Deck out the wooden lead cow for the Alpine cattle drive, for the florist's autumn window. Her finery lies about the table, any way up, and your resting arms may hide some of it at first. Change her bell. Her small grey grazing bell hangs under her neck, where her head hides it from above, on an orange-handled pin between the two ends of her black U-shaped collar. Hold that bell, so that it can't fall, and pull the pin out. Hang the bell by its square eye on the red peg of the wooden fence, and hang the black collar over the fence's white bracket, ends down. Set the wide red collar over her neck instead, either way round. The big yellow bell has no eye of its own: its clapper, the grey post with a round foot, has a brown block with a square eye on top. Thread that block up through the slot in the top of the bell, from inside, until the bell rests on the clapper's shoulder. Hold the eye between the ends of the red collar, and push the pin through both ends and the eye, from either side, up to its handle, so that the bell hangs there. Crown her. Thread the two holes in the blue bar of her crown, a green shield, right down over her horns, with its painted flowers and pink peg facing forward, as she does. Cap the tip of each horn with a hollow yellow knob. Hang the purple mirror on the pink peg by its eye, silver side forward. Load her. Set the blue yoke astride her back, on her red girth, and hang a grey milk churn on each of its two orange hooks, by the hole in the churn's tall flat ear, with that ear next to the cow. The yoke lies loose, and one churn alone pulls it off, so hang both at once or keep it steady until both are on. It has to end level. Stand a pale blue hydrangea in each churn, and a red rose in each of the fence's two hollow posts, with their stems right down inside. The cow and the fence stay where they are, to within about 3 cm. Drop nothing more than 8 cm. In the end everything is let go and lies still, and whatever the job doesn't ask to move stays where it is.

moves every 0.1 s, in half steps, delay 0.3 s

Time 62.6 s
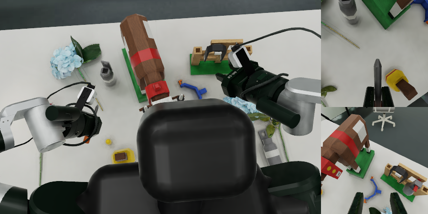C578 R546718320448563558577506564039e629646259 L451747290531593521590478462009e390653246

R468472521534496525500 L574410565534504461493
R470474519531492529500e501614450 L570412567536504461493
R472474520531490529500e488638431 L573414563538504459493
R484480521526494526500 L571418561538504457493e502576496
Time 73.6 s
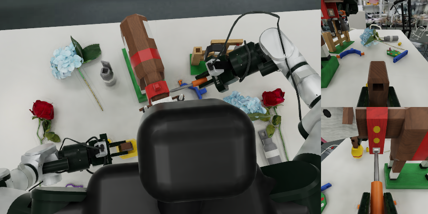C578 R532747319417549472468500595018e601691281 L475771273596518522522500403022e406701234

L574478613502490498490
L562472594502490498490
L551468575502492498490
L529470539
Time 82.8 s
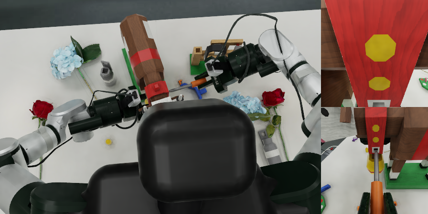C578 R531748319417548473470501595018e602689282 L498754308594517531531499405022e411700251

hold
R500502500
R498502500
R494502497
R492502497
R488500495
R487500493
R485500493
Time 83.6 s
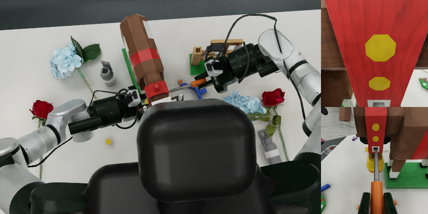C578 R531748319417549473470500595018e602688282 L498754308594517531531499405022e411700251

R487502493
R487502493
R483502492
R483502492
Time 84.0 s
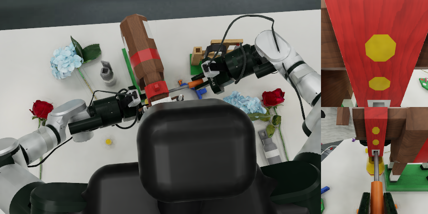C578 R528748318417549473469500595018e602688282 L498754308594517531531499405022e411700251

R481502492
R481502492
R481500490
R481500492e499494506
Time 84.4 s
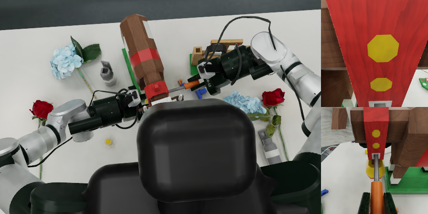C578 R525748317417549473470500595018e602689282 L498754308594517531531499405022e411700251

R481500492
R484500495
R485500493
R483500492
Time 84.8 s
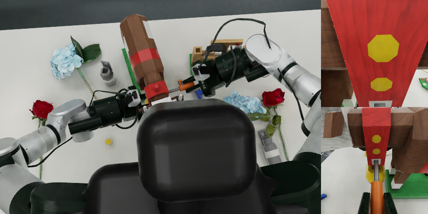C578 R521748316417548473470501595018e601689283 L498754308594517531531499405022e411700251

R479500492
R481500492
R481500492
R481500492
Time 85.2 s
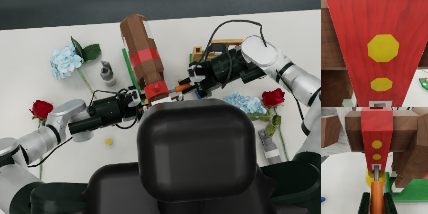C578 R518748315417549473470501595018e601688283 L498754308594517531531499405022e411700251

R481500492
R481500492
R480500494
R484500495
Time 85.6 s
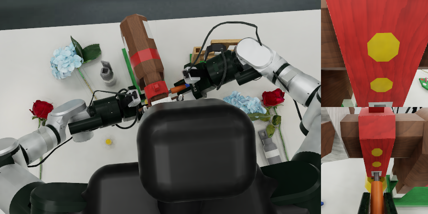C578 R514748313417549473470501595018e600689283 L498754308594517531531499405022e411700251

R490500495
R496500498
hold
hold
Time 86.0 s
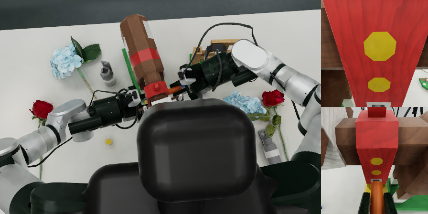C578 R511748313417549473470501595018e599689284 L498754308594517531531499405022e411700251

hold
R498500500500500500514 L500500500500500500514
R500500500500500500514 L500500500500500500514
R500500500500500500512 L500500500500500500512
hold
R506496503 L492500497
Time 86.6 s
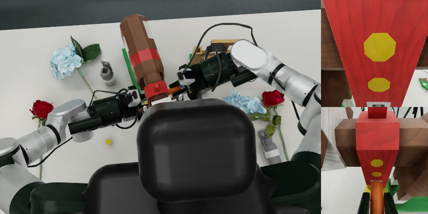C578 R511748312417549473469501595024e599689284 L498754308594517531531499405028e411700251

R514492505 L484498495
R525484510 L469496489
R535480513 L457496484
R537496517500502498500 L440494480500496502500
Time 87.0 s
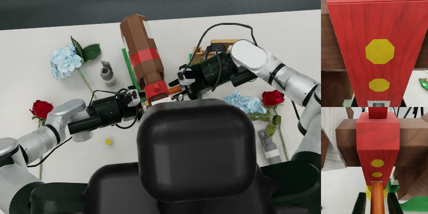C578 R512748312417549473469501595031e599689284 L497753308594517531531500405035e410699251

R534516519500504496500 L428490475500494504500
R530544521499514484500 L408488470499480512500
R526564522500524474500 L397486464498468518500
R528572521499532464500 L403490463494464526500
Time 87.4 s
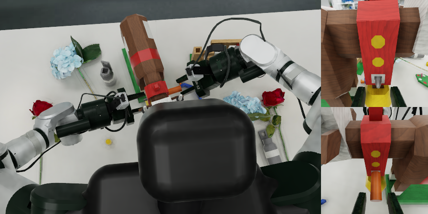C578 R518746315417549473470501595031e601687284 L488751305593517532532500405035e404695246

R528572521498538456500 L417490468489464529500
R522558518502534460500 L428488471483464531500
R519546514501526466500 L432492472479466532500
R519542510501524470500 L432492472469468535500
